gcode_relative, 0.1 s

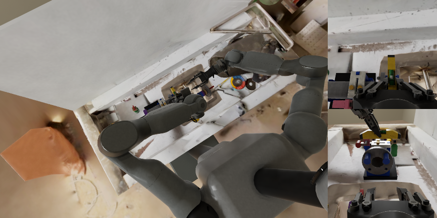R 452 -147 140, 3 88 -47, 100 -3 0, 46. L 440 -10 215, 50 -3 -87, -6 -100 0, 16. Camera 264 182 1069, 16 -9 -98, -52 -85 0

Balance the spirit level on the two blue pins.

T1 G91 G1 X0.0 Y0.0 Z0.0 A0.0 B0.0 C0.0 S46.0
T2 G91 G1 X-0.9 Y2.3 Z-10.6 A0.6 B-0.1 C0.4 S0.0
